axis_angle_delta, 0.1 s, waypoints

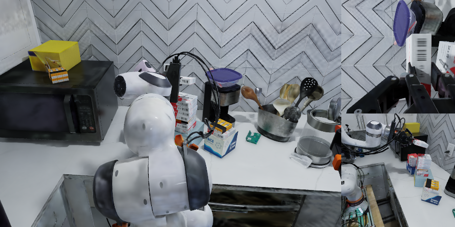R 498 -67 394, 74 -61 -28, -29 9 -95, 24. Camera -502 21 835, 86 -5 -51, -5 -100 1

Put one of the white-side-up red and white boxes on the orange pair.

position: 2.5 8.4 3.5; rotation: 0.07 0.31 0.95 6.4; gripper: 0.0
